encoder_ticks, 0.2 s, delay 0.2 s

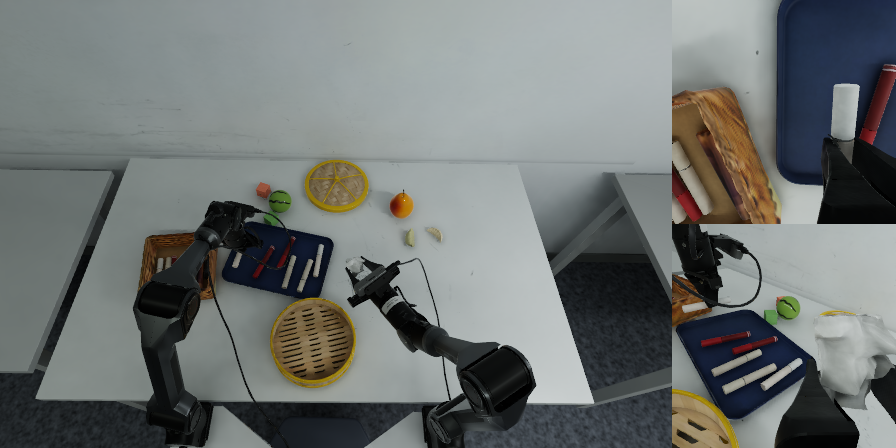R joints 28 87 -25 -6 -46 -5, 333 -93 172, 80 55 -23, 58 -80 14, 43. L joints -10 116 -91 4 60 -1, 431 228 88, 16 3 -99, -20 -98 -7, 14. Camera -103 -31 1045, 54 -1 -84, 1 -100 2
2371,3038,1769,1982,1530,1991,43,1929,3363,1014,2094,2735,2042,14

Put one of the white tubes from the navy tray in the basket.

2479,3073,1773,2052,1495,1958,38,1917,3270,1021,2011,2812,2044,0
